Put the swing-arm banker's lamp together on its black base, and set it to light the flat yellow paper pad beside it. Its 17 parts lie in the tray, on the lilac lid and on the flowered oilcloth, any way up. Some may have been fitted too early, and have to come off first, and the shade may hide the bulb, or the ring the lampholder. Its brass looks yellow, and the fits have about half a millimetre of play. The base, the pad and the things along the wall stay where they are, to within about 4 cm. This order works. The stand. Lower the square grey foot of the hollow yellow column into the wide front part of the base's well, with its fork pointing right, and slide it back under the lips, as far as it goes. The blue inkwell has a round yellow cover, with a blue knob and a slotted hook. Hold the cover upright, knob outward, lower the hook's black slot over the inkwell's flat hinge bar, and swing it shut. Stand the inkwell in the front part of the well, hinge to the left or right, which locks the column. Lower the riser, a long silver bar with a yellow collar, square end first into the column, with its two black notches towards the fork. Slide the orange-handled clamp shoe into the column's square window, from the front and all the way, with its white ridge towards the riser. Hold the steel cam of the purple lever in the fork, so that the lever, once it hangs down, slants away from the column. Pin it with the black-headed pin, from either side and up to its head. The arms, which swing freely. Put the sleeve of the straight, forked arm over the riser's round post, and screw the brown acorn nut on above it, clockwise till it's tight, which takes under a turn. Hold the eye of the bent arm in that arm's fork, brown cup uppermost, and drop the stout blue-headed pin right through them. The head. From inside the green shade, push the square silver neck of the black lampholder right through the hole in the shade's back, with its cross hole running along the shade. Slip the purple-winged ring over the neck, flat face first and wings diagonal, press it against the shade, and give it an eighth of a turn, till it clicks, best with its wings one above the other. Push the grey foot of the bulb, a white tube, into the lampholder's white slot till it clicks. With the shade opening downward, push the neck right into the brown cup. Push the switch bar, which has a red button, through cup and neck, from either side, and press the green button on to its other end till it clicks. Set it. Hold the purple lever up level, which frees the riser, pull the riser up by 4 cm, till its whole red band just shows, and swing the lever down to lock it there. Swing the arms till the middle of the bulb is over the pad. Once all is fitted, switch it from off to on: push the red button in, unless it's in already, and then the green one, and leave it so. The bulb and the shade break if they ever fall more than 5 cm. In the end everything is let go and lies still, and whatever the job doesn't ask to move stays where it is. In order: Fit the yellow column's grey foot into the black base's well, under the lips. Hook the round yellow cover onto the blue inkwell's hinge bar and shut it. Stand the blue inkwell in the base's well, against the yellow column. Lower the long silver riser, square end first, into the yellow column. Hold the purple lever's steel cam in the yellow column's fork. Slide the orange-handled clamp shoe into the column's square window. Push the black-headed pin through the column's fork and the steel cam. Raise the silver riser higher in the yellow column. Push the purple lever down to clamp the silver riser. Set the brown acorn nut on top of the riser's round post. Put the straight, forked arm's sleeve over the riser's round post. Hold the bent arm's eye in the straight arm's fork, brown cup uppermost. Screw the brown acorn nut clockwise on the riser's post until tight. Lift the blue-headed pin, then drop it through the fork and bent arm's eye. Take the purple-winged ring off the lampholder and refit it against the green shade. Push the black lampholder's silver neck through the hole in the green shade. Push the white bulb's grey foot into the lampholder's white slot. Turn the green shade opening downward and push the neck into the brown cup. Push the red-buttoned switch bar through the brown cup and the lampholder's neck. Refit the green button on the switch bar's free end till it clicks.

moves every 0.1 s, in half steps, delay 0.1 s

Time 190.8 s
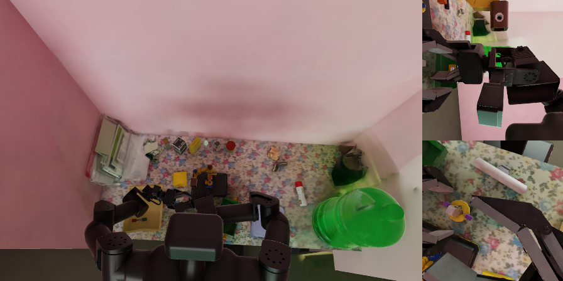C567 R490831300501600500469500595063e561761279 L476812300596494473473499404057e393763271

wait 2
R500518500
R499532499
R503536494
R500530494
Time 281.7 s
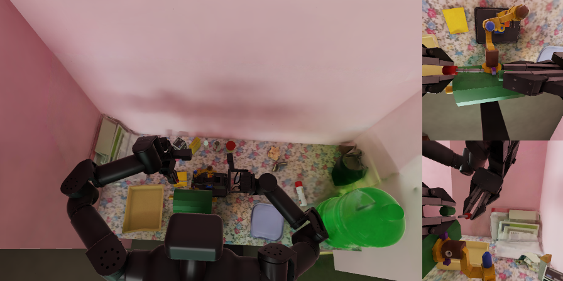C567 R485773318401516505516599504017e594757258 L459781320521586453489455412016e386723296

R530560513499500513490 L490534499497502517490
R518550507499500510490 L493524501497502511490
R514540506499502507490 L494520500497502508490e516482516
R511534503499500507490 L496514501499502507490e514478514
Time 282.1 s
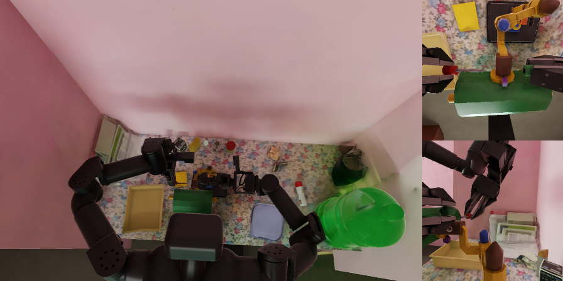C567 R491782320400506505506600504017e592759257 L456788319511586451493451413016e390723299

R506524503 L496506504500502506490
R497520503 L507504501500502503490
R493514504500500503490 L513504499
R494514503 L513502499500500503490
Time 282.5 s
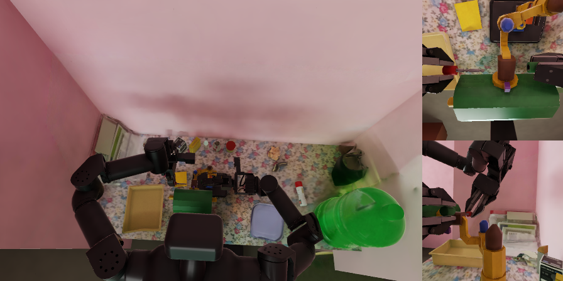C567 R492787321400503505503600503017e590760257 L456790320508586450494451413016e392721301

R494514503500500503490 L510502499
R494514503 L511502500
R492516503500500503490 L511502500499502501490e514486511
R494512503 L510502499e513484510
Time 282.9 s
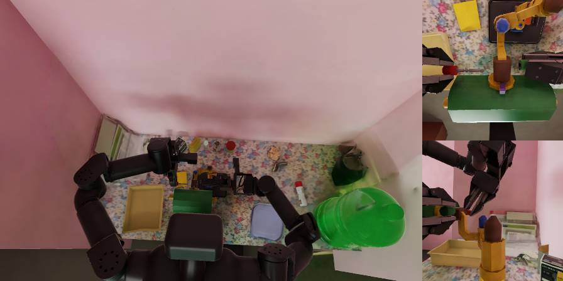C567 R491790321400500505501600503017e588762258 L458791319507586449495450414016e394720302

R496506501 L506498503
hold
hold
hold
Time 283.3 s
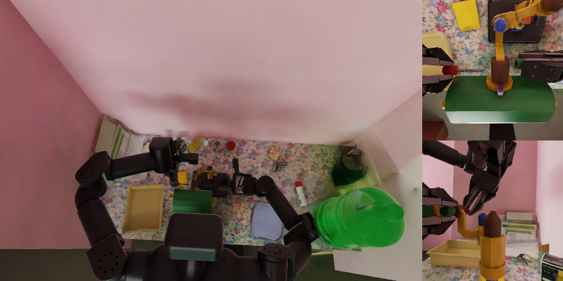C567 R490791321400500505500600503017e588762258 L458791320506586450495450414016e396719303

hold
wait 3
R494500503
R489500503501498499490
R484500501 L504500499
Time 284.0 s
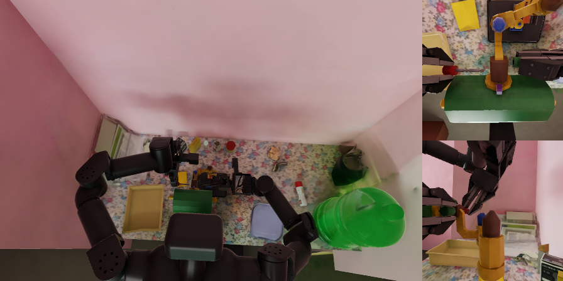C567 R489791322400501505501600503017e587762259 L459791319506586450495450414016e396719303

R486498500500496497490 L507500496500496500490
R492500500 L508500494
R497496503 L510500493499496499490
L510500496
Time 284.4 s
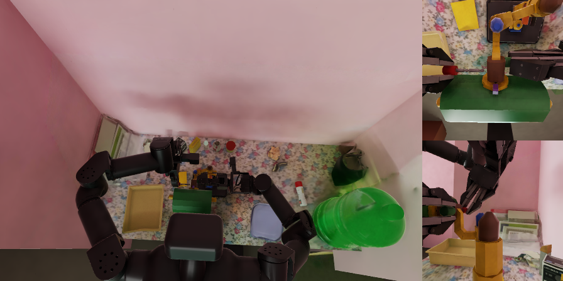C567 R487791322400502504502600504017e586762260 L460791319507586450497450413016e396719303

L508500497
L507500499
L507500499
L507500499
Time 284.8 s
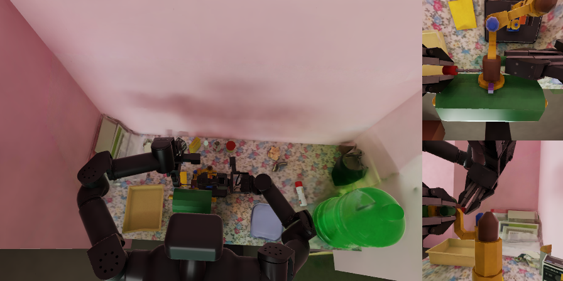C567 R487791322400502503502600504017e586762261 L461791319508586450497450414016e397720304

L507500499
L511500497
L516498499e513492507
L517498497e514492508
